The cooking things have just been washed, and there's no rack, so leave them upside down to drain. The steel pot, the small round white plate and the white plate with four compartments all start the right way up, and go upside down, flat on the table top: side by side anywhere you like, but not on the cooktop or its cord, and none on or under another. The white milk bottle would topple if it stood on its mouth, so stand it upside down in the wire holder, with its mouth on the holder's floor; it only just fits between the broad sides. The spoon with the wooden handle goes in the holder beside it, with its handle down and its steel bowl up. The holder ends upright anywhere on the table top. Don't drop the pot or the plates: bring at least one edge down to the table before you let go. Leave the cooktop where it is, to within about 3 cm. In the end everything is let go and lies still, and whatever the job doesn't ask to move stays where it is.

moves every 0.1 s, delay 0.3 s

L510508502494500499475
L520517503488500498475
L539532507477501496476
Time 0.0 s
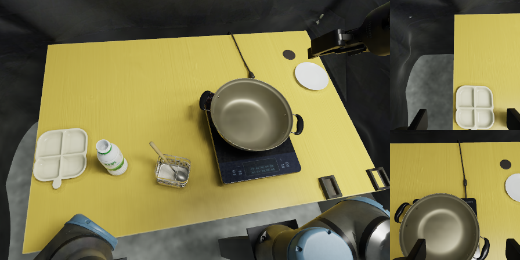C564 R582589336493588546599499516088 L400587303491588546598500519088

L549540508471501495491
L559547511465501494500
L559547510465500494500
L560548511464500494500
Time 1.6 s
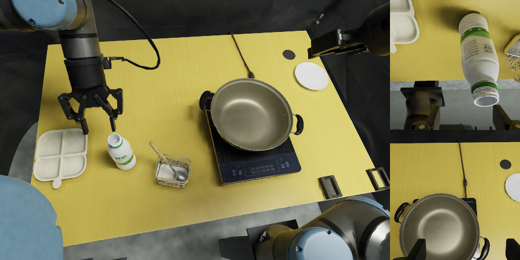C564 R582589336493588546599499516088 L457639308511576436599500517062

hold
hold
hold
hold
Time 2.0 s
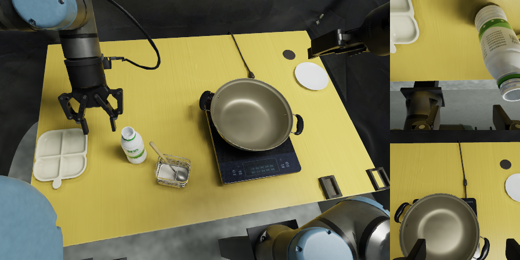C564 R582589336493588546599499516088 L457639308511576436599500517062

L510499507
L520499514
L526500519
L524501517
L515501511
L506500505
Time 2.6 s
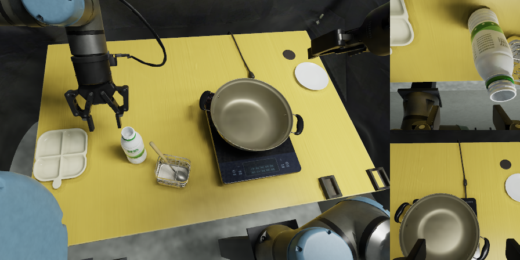C564 R582589336493588546599499516088 L461638311511577437599499517062

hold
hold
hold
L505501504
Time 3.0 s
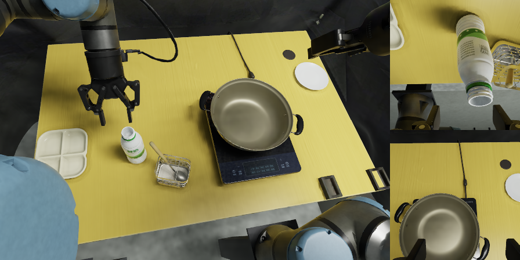C564 R582589336493588546599499516088 L466638314511577437599499517062

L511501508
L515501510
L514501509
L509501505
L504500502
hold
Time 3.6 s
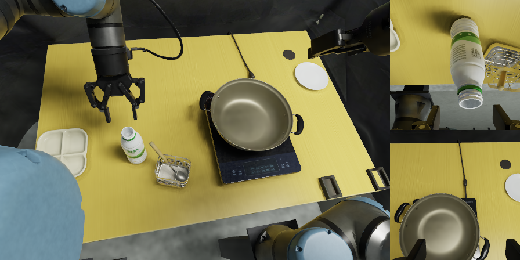C564 R582589336493588546599499516088 L470638317511577437599499517062

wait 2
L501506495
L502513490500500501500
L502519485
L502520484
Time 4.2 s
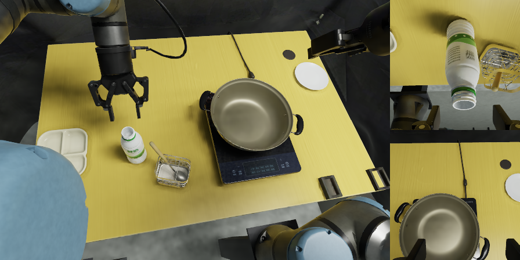C564 R582589336493588546599499516088 L471639318511576437599499517062

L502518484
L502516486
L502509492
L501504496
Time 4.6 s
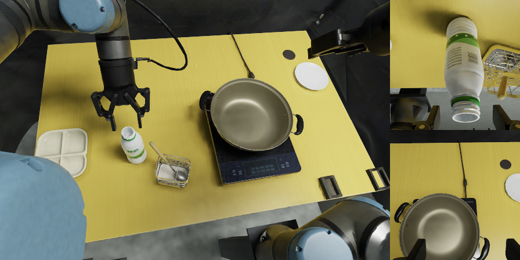C564 R582589336493588546599499516088 L472645313511576436599500517062

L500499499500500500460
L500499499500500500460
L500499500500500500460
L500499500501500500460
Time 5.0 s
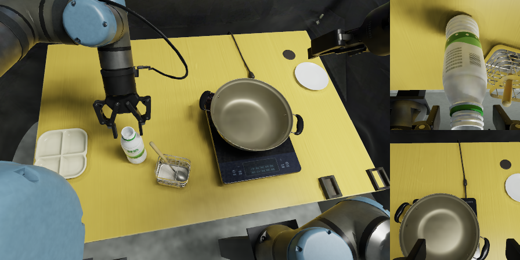C564 R582589336493588546599499516088 L472648310511576436599500517062

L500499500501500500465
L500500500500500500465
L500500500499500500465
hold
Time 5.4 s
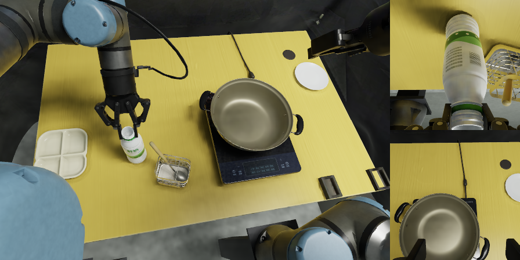C564 R582589336493588546599499516088 L472648310511577437599500517035

hold
hold
L500489500501501500490
L500477500
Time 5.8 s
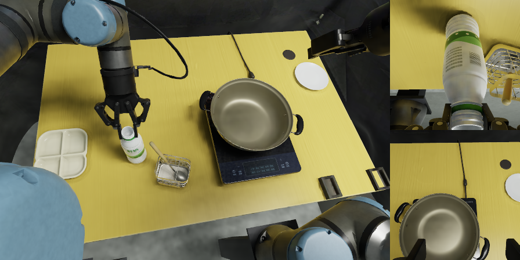C564 R582589336493588546599499516088 L472648310511576436599500517035

R491505496498492500500 L501458499510506495490
R481510492495484501500 L503449499518510490490
R467519485493471502500 L504453497528518484490
R460523482493464503500 L505463498530521483490
R455526480495459505500 L505476496531528480490
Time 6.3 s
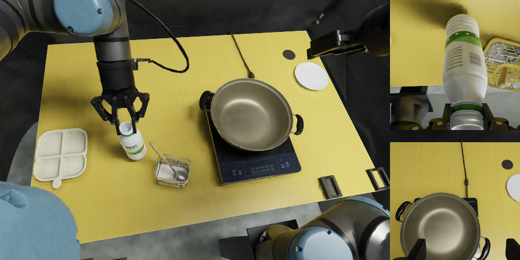C564 R580589335491589545598499521088 L473639310511580441599496513035

R454526480496459507500 L506480496529532479490
R454526480499460510500 L507489494528538478490
R454525480501460512500 L508492494528539479490
R454525480504461514500 L508499494528538479490
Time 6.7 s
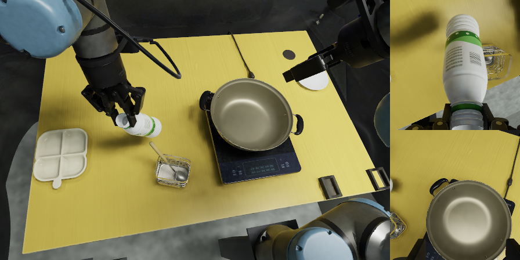C564 R566597329470591529579507561088 L474626309518594470594475478035

R454525480506461515500 L507502494528536479490
R455525480509463517500 L506507495528531477490
R455525480510464519500 L506510496529528476490
R453527480511470519500 L506515497528522475490
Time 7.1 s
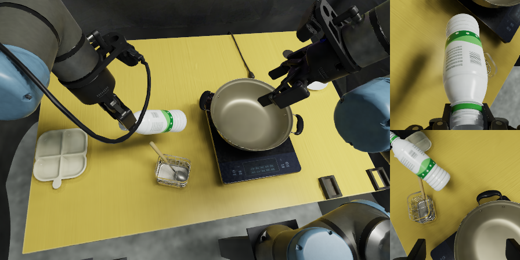C564 R549607322447584509537514592088 L477624307535593491563470429035

R451529482510474518500 L506517497527518475490
R460527487506485511500 L504515498521512479490
R471522492503493505500 L502511498516508483490
R487511497 L501506499508504492490
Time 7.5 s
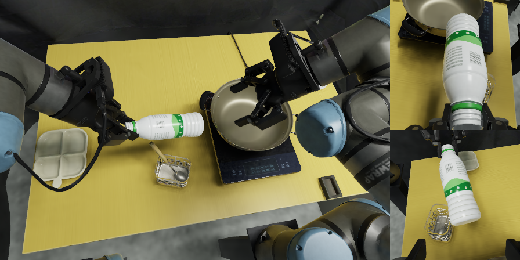C564 R532616315428569492494505600088 L480628305561579506527487405035

R495505499 L500502499503502497490
hold
hold
hold
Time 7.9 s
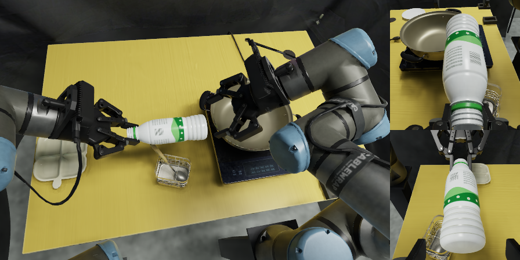C564 R523623312425565488484500599088 L480632305575564513517500401035

hold
R493506499
R486511497
R479518495
R478519494
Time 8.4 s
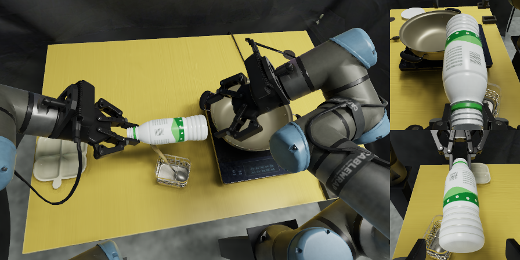C564 R523623312425565488484499599088 L480632305575565513516500401035

R480519494
R482517495
R490510497
R495505498
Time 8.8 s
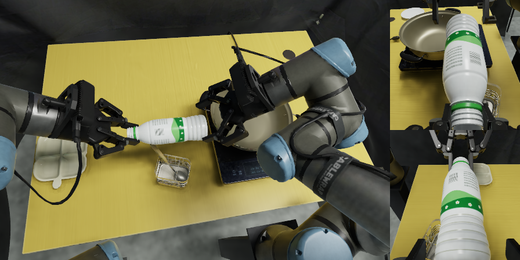C564 R516628310424564488484499599088 L480632305575565512516500401035

R500501499499501500460
R501501500499501500460
R501501500500501500460
R501500500500500500460
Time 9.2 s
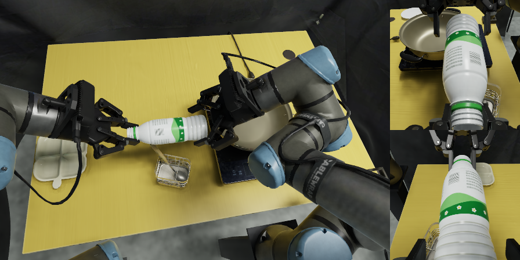C564 R512632309425564488484499599088 L480632305575565512516500401035

R500500499500500500460
R500500499500500500460
R500500500500500500460
hold
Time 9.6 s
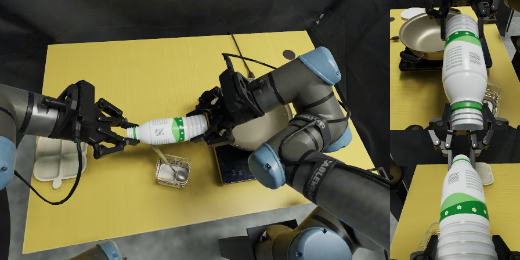C564 R512632309424564488484500599063 L480632304575565512516500401035

hold
L499500500500500500535
L499499500500500500535
L495496500500500500535
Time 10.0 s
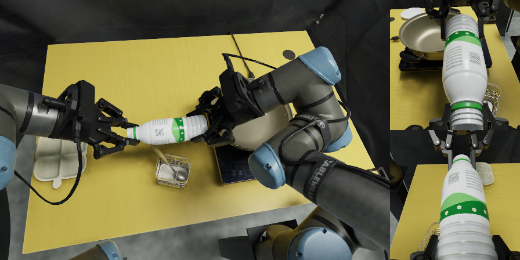C564 R512632309424564488484500599063 L480632304575565512516500401035

L492493499500500500527
L482485497500500501515
L475479495
R506494502494503495490 L483486497502504510470
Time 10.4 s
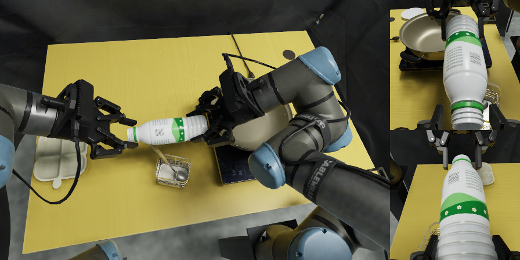C564 R512632309424565488484500599063 L480631304575565512516500401061

R512488504487506489490 L497498500504508517470
R521478508478511479490 L515512502505514527471
R526474509474514474490 L520517504505516530487
R530471511472517469490 L525521504503519533500
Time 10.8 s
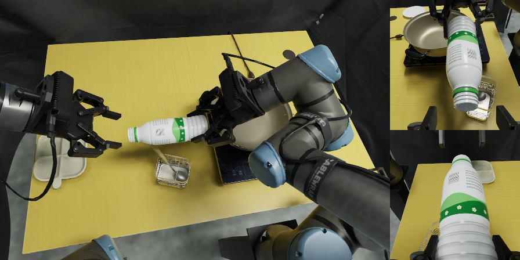C564 R513631310427567487486505599063 L473626304571570511514502401061

R531474511474519468490 L524521505501520532500
R531479511476520466490 L524521504499521532500
R531483511477520466490 L524521505497522532500
R531489511479520465490 L522526503496520529500
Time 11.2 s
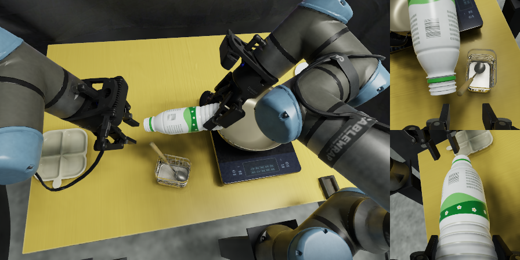C564 R523622313448581474511537592063 L480632305542591504490509401040

R531493511481521464490 L519531503495518525500
R531499511485521462490 L510533499496511515500
R530501511486521461490 L504530499498505507500
R530505511489519460490 L499518498
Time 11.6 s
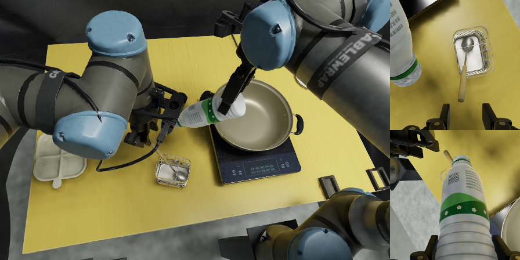C564 R534616317477588459551547572063 L489640307504600494464496407040

R530507510490519460490 L500509498
R524507508494514468490
R518505507496511476490
R509502504498505488490
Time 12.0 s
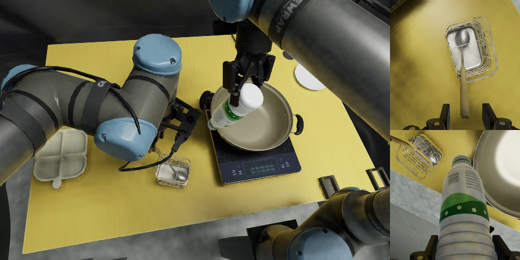C564 R545616320508584446585523547063 L490649307494599492458490410040

R504501502499502494490
hold
hold
hold
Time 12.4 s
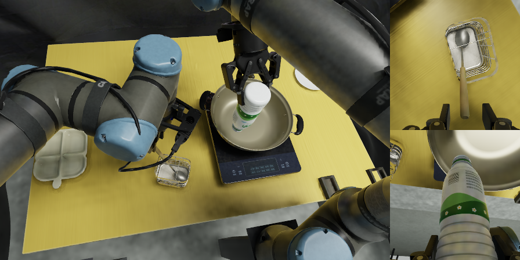C564 R551618322523576439593500536063 L490649307494599492458490410040

hold
L499511500
L498522499
L498529499
L497528499
L498517500
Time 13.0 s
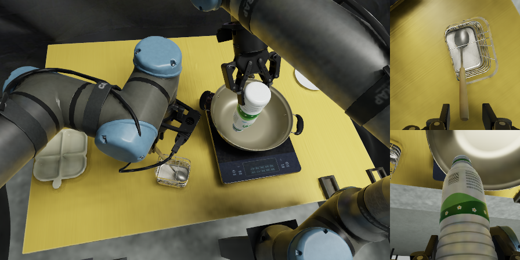C564 R551618322524576439593499536063 L490652306494599492458490410040

L499508501
L500500501500501500460
L500500501500501500460
L500499501500500500461
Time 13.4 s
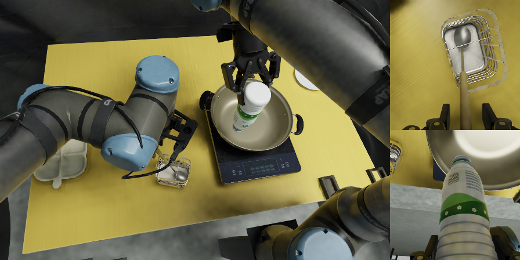C564 R551618322524576440593499536063 L490660306494599492458490410040

L500499501500500500476
L500499501500500500488
L500500501500500500488
L500500501500500500488
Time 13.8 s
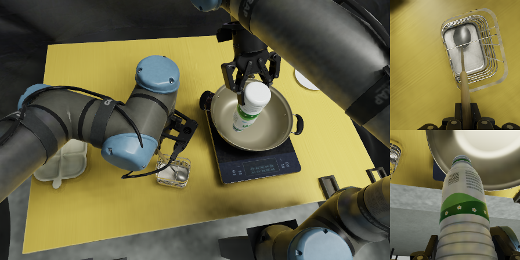C564 R551618322524576440593499536063 L490660306494599491458489410012

L494491501
L488481502
L481470503
L479466504
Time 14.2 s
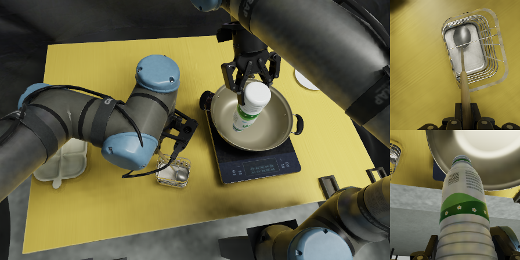C564 R551618322524576440593499536063 L489660306494599491457489410012

L481461503
L485458503
L491451501
L494447500501499499490
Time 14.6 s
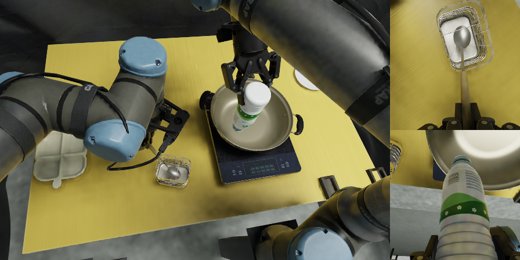C564 R551618322524576440593499536063 L483650307494599491457489410012

R490496494 L484460497502495494490
R480492489 L471477494503491489490
R459485477 L449493489504485481490
R447482471 L438498486505482476490
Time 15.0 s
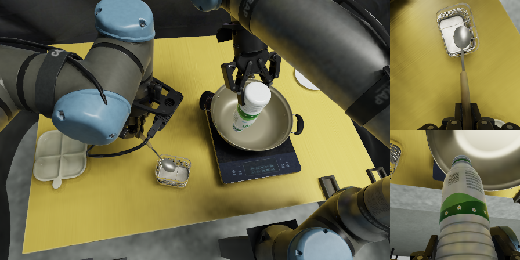C564 R551618322524576440593499536063 L480633307495600492458490410012

R435484464 L428501484504480472490
R433488463 L428501484502480472490
R431500462 L426501485500480471490
R432509462 L426502484498480471490
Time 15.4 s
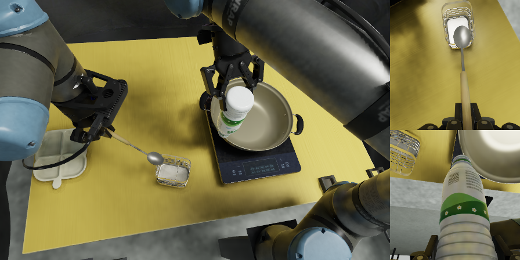C564 R536613314524576440593499536063 L461629303520598498474503403012

R438522466 L430501485497483471490
R445527469 L433501486496484472490
R466530481 L449500490497489479490
R483528490 L463500492497492485490
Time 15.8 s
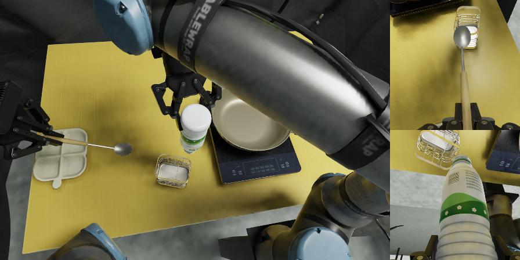C564 R512613300524576440593499536063 L435630298553585507501507400012

R497517499 L484500496498497493490
R498508499 L492500498499498497490
hold
hold
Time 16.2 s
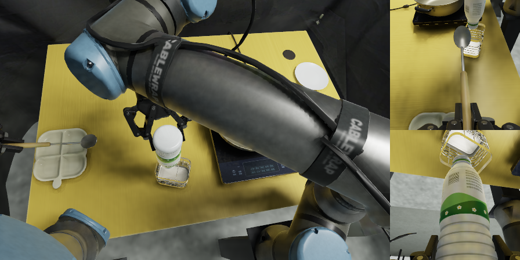C564 R500623294524576440593499536063 L417630294571569512516501401012

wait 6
R500510500
R500521500499501500490
R500532500
R500534500
R500536500
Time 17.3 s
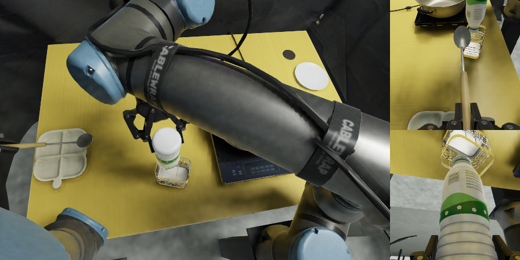C564 R500626294524576440593499536063 L416630294572568512517500401012

R500536500
R500535500
R500533500
R500524500
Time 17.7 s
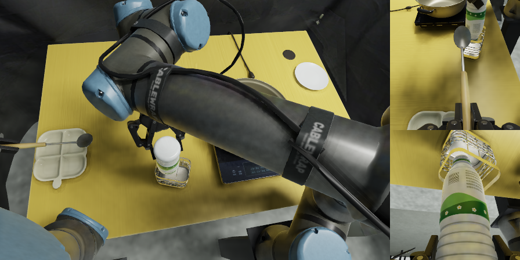C564 R500638294523576439594500535063 L416630294572568512517500401012

R500517500
R500510500
R500510500
R500506500
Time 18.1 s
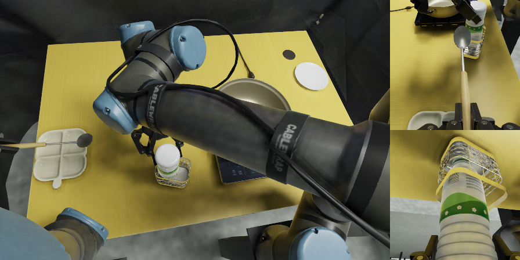C564 R500649294523576439594500535063 L416630294572568512517500401012

R500503500
hold
hold
R500499500500500500525
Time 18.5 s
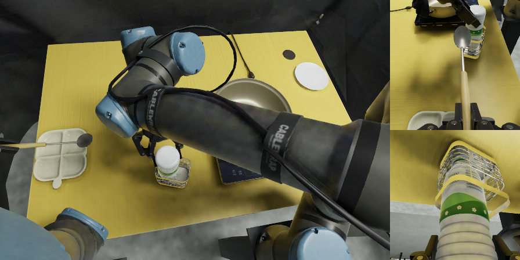C564 R500652294523576439594500535063 L416630294572568512517500401012

R500499501500500500525
R500498502500500500525
R499496503500500500519
R497488510500500500505
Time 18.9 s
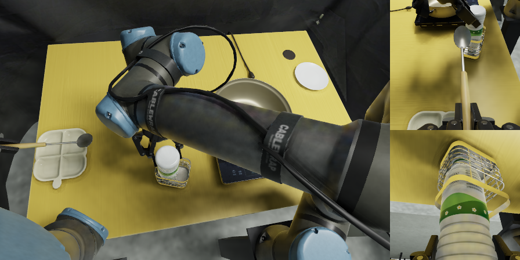C564 R500652294523575439594499535066 L416630294572568512517500401012

R494481516
R491470525
R489465529
R482466524502495511460
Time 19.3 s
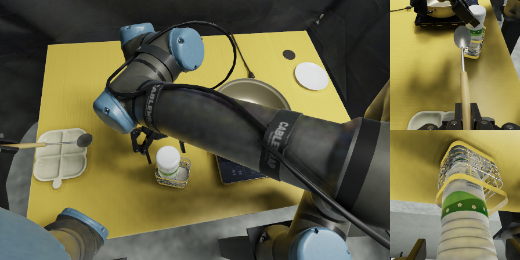C564 R499649296523575439594499535088 L416630294572568512517500401012

R476473515504490521460
R468480503507483533460
R464483498510480537467
R462485494513477540483
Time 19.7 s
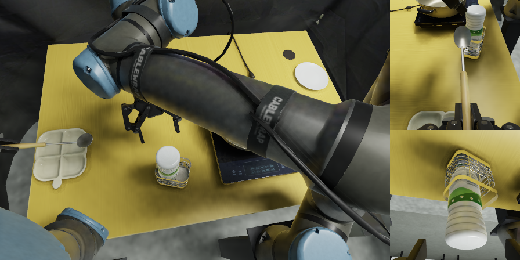C564 R494638304520578440592506538079 L416630294572568512517500401012

R463485494515477540489
R463485494517476538500
R463485494519476537500
R462485494522476535500
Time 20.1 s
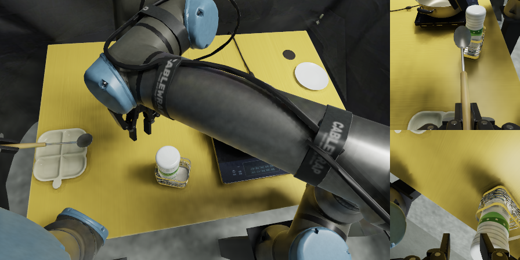C564 R481632304494588453569537562037 L416630294572568512517500401012

R462485494524476535500
R462484495527477533500
R463484495529478531500
R462491494528481527500
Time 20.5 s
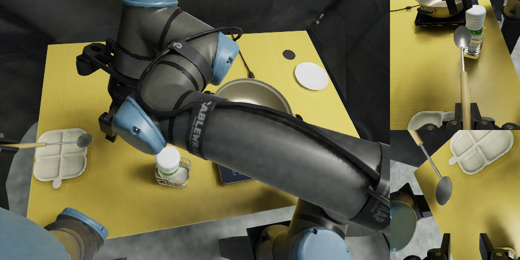C564 R467627302464588469526542587036 L416630294572568512517500401012

R460498494526483523500
R467509495516490514500
R475516496507496506500
R488513498
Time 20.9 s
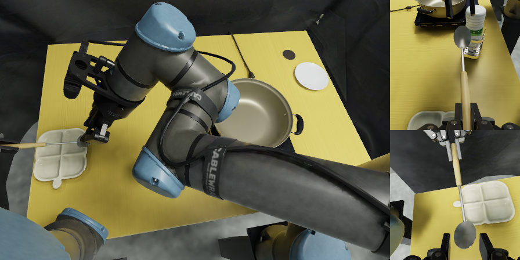C564 R453623300438577485490511599036 L416630294572568512517500401012

R495506499
hold
hold
R493507499
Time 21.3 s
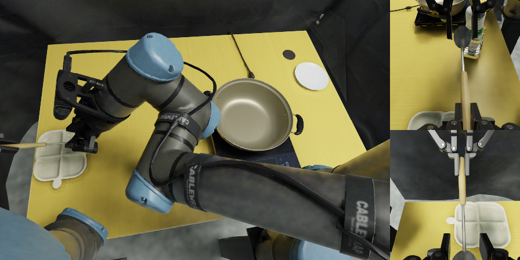C564 R445627299433573488483500599036 L416630294572568512517500401012

R486515498
R481520497501500501500
R481518498
R488511499
R495506500
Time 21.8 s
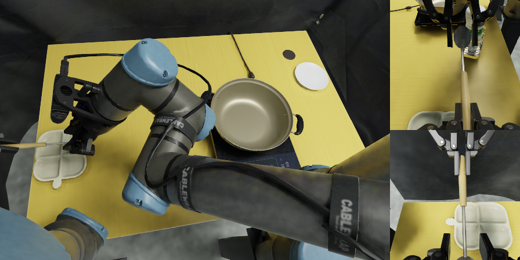C564 R442630298433573488483500599036 L416630294572568512517500401012

R500499500500500500464
R500499500500500500464
R500499500500500500465
R500499500500500500482
